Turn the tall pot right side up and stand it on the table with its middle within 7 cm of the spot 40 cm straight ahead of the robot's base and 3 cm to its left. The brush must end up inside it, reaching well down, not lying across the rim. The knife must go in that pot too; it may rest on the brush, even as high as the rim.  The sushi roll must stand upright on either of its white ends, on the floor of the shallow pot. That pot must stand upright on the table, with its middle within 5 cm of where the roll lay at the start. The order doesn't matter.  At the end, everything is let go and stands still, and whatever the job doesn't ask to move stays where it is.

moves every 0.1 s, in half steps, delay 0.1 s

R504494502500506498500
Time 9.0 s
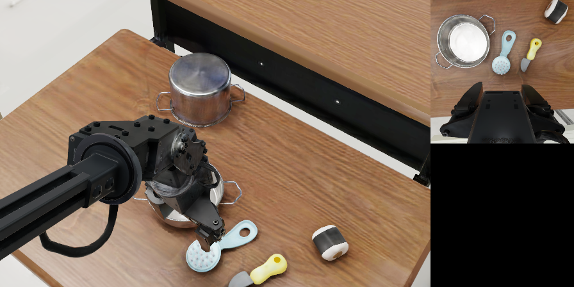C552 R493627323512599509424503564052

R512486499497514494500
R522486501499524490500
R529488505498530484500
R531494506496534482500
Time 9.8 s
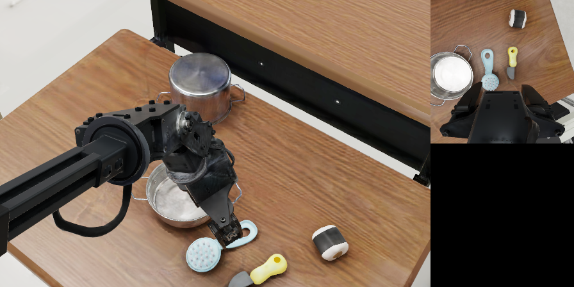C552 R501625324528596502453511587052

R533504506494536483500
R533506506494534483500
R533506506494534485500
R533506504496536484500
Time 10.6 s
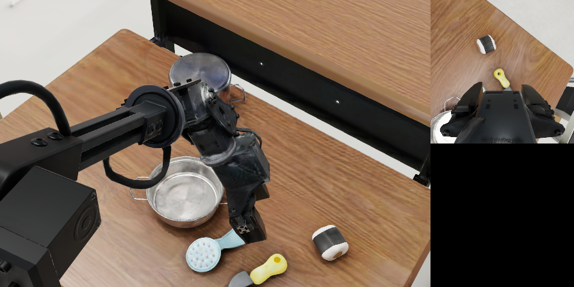C552 R512629327542588480506520598052

R537508504496538484500
R536508502496538482500
R538508499494538483500
R540508499494538483500
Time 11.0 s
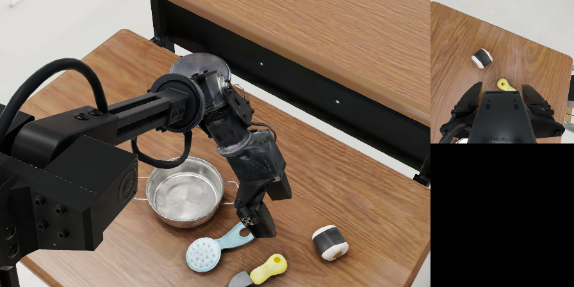C552 R518631329545583465536519591052

R540508499496540482500
R540508499496540482500
R540508499496540482500
R540510497494540483500
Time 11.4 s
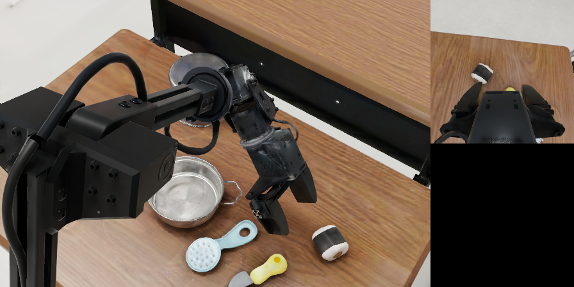C552 R524633330542577452561515578052

R538510497494540483500
R538512497496538480500
R538512497496538482500
R528506495495524489500
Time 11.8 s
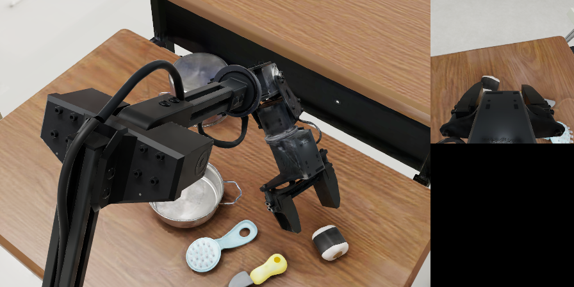C552 R529636331536572440580509559052

R524506495497522490500
R522506495497524488500
R524508495497522490500
R517506494497518492500
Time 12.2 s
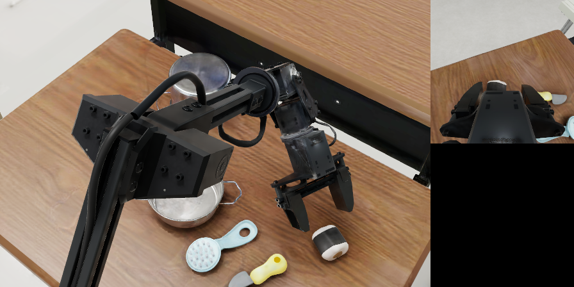C552 R533638332532569435588504547052

R517504492499516492500
R515506492497514494500
R513508492497514494500
R513510492497514494500
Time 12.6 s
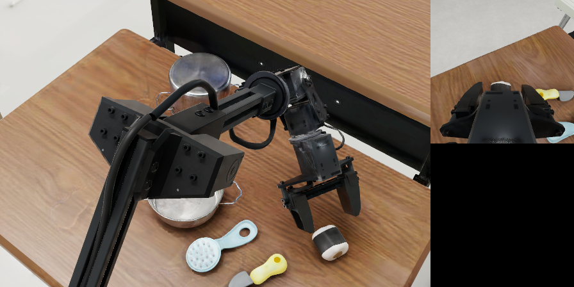C552 R535640332530567432591502541052

R511504493498510496500
R509498493498506498500
R507496493
R507496493
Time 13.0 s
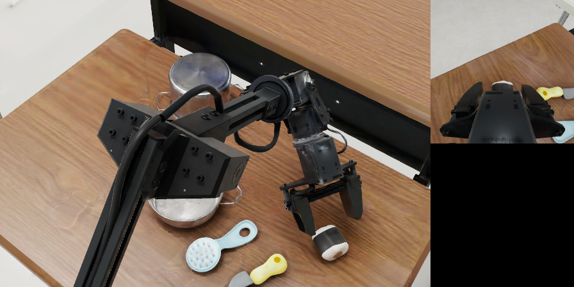C552 R535641332528566431593500538052

R507496493
R507496493
R505496495
R503498496
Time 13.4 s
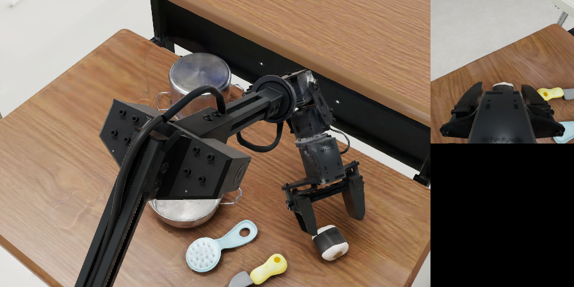C552 R536641331527566430593500536052

hold
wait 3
R500514498500498500500
R502528498500494500500
R502536498
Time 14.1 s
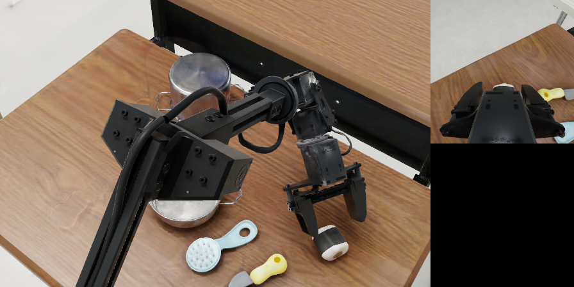C552 R536642331527566430593500536052

R500540500
R500532500500496498500
R500524502
R500514502
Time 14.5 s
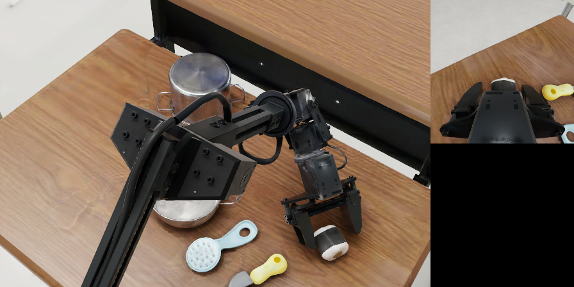C552 R536648330527566430593500536052

R500512502
R500508504500496500469
R500504504500496500469
R500502504500496500482
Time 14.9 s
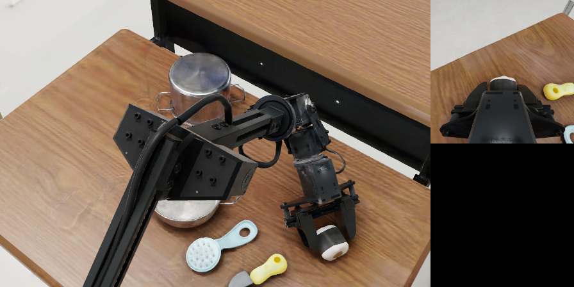C552 R536650330527565429593500536034

R500502504500496500493
R500502502500496500493
R500500502502498500493
R502484498500500500490
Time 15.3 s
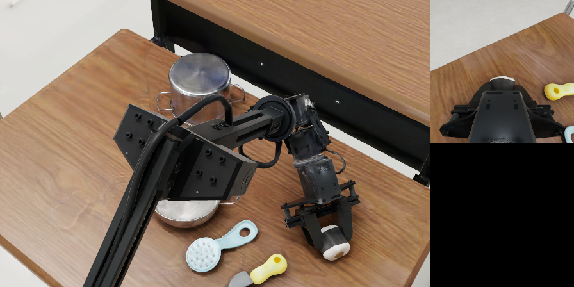C552 R537650330528565430593500537028

R500468496
R499460494498500500490
R500450496498500500504
R500466496
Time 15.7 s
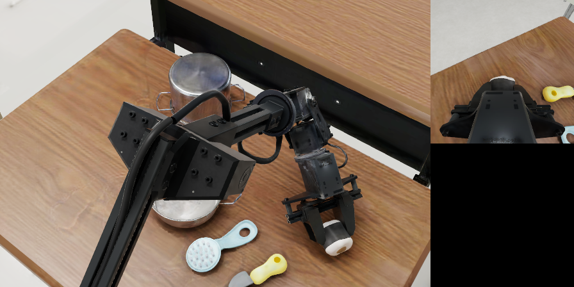C552 R537646330529566430593499538028

R500486496498500500490
R500494496
R500494496498502502504
R500494496
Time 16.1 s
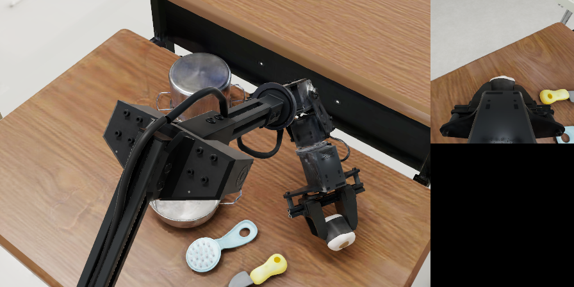C552 R537643330529565430593499538028

R500494498500500500490
R500496498
R500496498500502500504
hold
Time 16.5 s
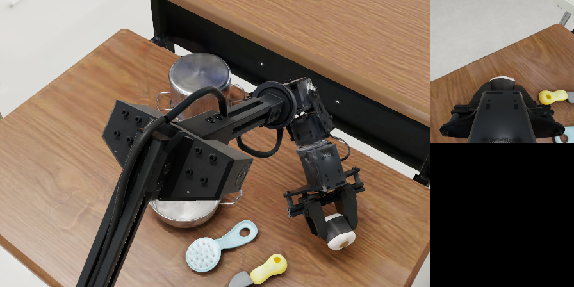C552 R537643330529565430593500538028

R500500498500500500490
hold
R500500500500500500504
hold
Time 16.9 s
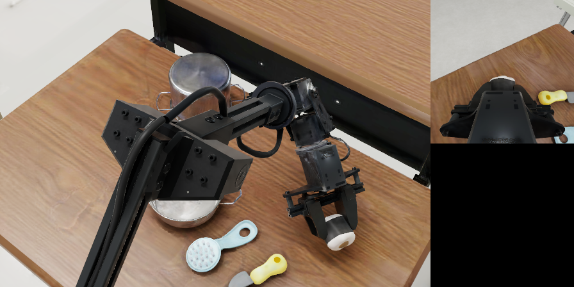C552 R537643330529565430593500538028

R500500500500500500490
R494492503504498503490
R491484505509498507504
R479480511518494514500
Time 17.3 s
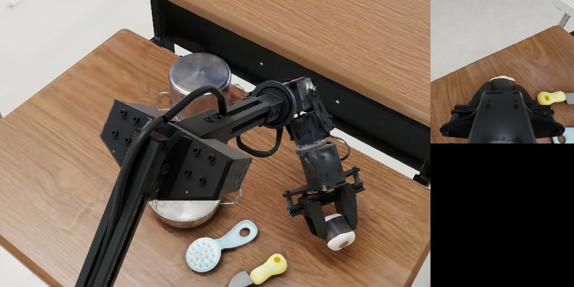C552 R536641330528566430592501538028

R467486514526492519490
R464488516531490520490
R462488519531488522504
R460490519531488522500
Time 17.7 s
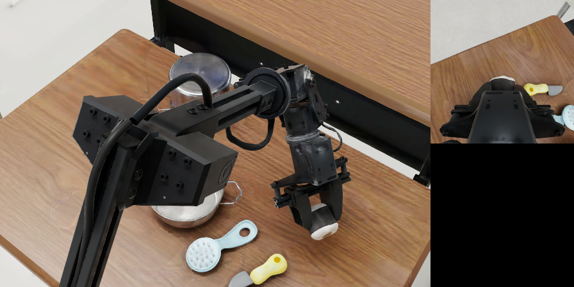C552 R530638332521580444590507544028

R458492519531490522490
R460492521531490520490
R460492521533490520504
R458494519533490522500
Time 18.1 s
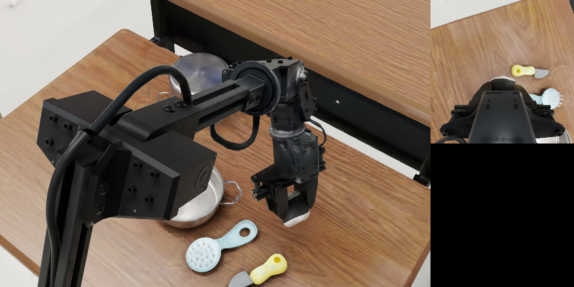C552 R522637335510593464584511553028

R460494517531490522490
R462494517531492522490
R464494516531492520504
R464496516529492521500
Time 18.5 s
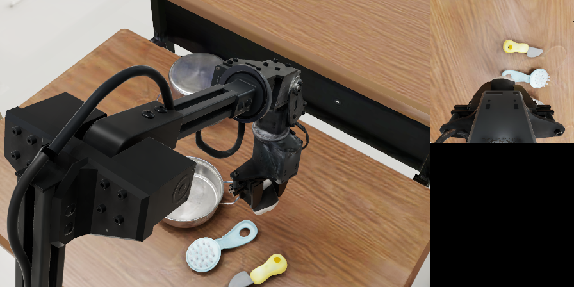C552 R514636339497599483579513561028

R462498517531492522490
R462500517531492522490
R461500515529494521504
R461502515529494521500
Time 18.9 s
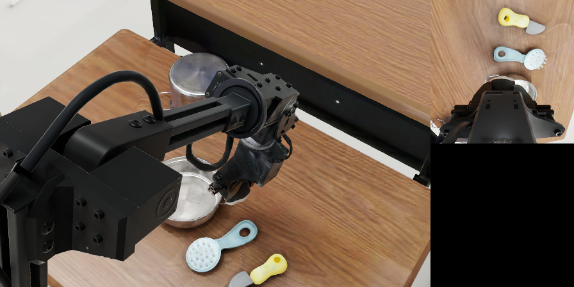C552 R505635342479598506571511570028

R463504514529492523490
R465506514529494523490
R467508514529494521504
R467514512527494521500
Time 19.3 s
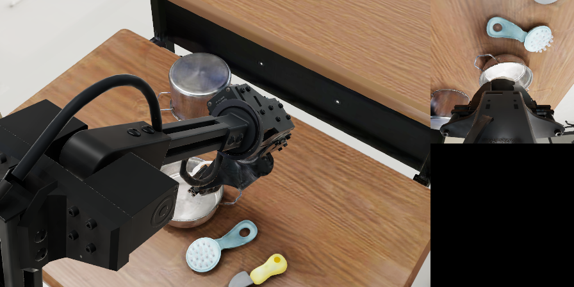C552 R498636345464591522565507576028

R467520512527494521490
R475526509520496516490
R482536504512500513504
R492536503505500507500
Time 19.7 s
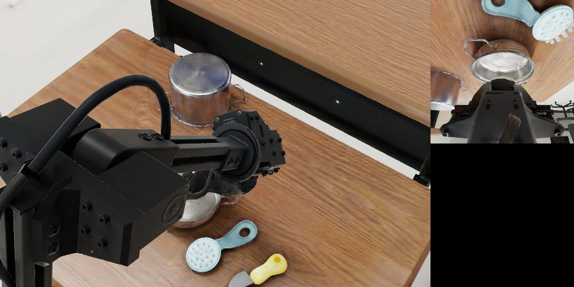C552 R491638348450578538559499581028

R498536498498502502490
R500530500
R500524500500502502504
R500516500
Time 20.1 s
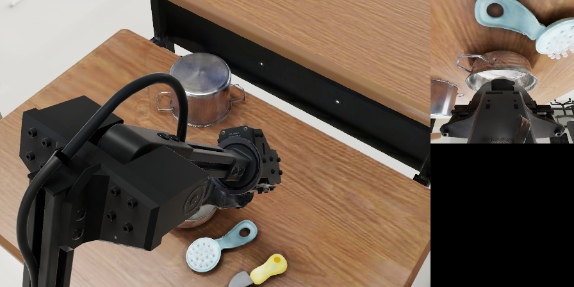C552 R490644348449577539559499581028

R500516500498504502490
R502518502
R500520500498502500504
R500518502
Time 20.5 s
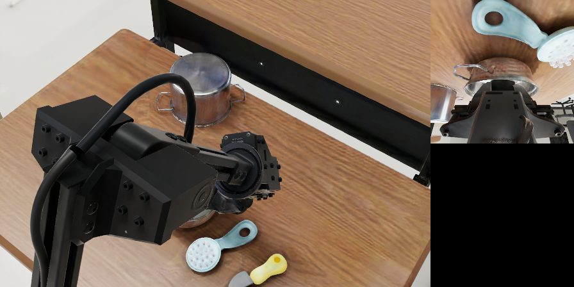C552 R490646348448576539559499581028

R500514502500502500490
R498510502500502500517
R498506502500502500518
R498506500500502502512
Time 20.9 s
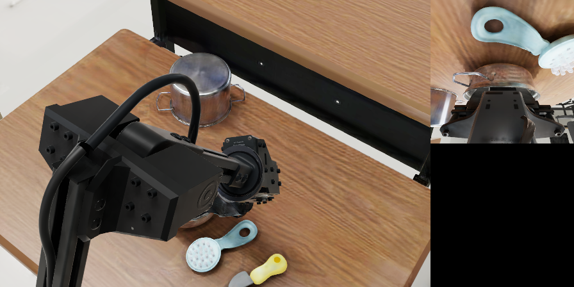C552 R491648348449577539559499580038

R498506500
R498504500
R500504500
hold
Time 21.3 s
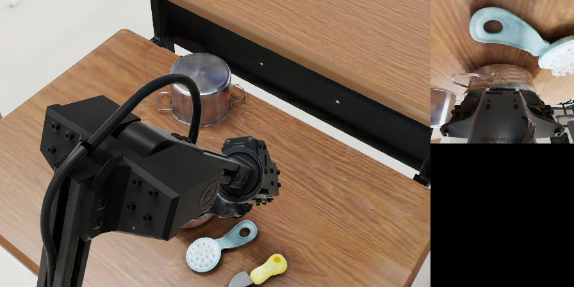C552 R491648348448576539560499580044

hold
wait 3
R500484502
R500466502
R498448502
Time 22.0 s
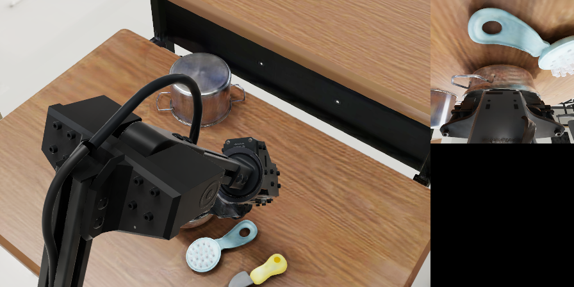C552 R490649348448576539560500580044

R498436502500496498500
R501446506495492493500
R503460512492490487500
R502468520486486482500
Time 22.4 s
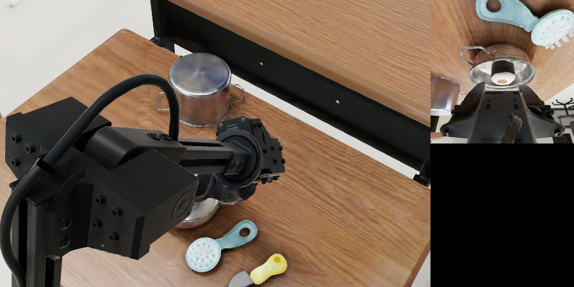C552 R492639348451579536561501579044

R499472524481482478500
R497476529481480476476
R497482527479480474476
R497490527479480476486
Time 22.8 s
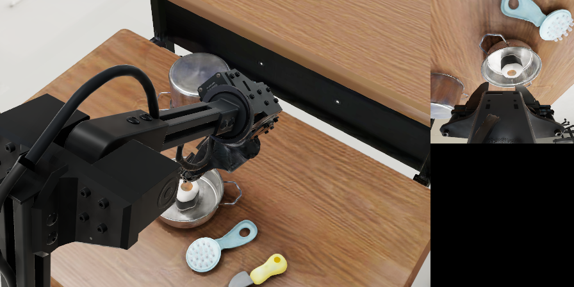C552 R494635351462590520553503585029

R497498527477480477500
R497508525475482477500
R497512525477482477500
R497514523479484480500
